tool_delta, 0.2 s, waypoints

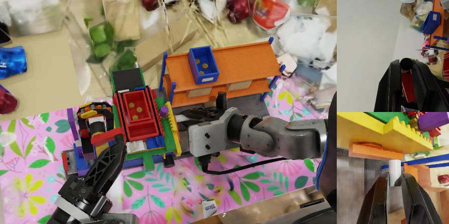R 97 649 317, -72 56 41, -15 -71 69, 12. L -18 504 192, 52 -13 85, 18 98 4, 12. Camera 715, 9 89 45, 100 -10 0

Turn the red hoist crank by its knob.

R493476509501500499495 L500499500501499500495
